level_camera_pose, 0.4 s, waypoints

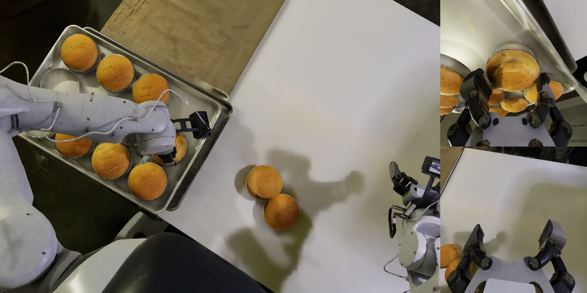R 477 977 91, 23 59 78, 96 1 -30, 119. L -142 1085 169, 1 100 0, 24 0 -97, 96. Camera 1155, 0 99 15, 100 0 0
R619744273523559578596501470119 L464771292501600500524500403096

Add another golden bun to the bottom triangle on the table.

R619744273523559578596502470120 L464771292500600500523500403086
